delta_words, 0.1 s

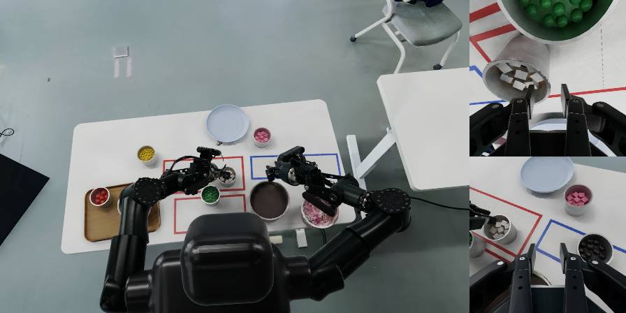R 125 1135 460, -39 77 51, 87 11 49, 35. L -89 1242 479, 21 90 37, -96 11 27, 34. Camera 1313, -2 91 40, 100 2 0

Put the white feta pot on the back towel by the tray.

R right 0 open 1 L down 7 near 3 tipnear 1 close 34
